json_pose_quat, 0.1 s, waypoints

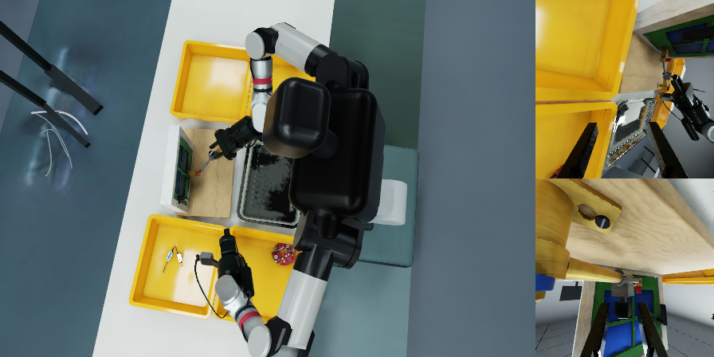R 382 -69 110, 71 46 -53, -55 84 -1, 31. L 273 244 127, 24 -66 -71, 24 -67 71, 63. Camera 127 276 1457, 3 -20 -98, -99 -14 0
{"right": {"position": [0.382, -0.069, 0.110], "rotation": [0.467, -0.251, 0.837, 0.134], "gripper": 0.031}, "left": {"position": [0.273, 0.244, 0.127], "rotation": [0.376, 0.911, 0.157, 0.067], "gripper": 0.063}}

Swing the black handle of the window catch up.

{"right": {"position": [0.378, -0.073, 0.116], "rotation": [0.472, -0.249, 0.835, 0.135], "gripper": 0.030}, "left": {"position": [0.274, 0.244, 0.128]}}
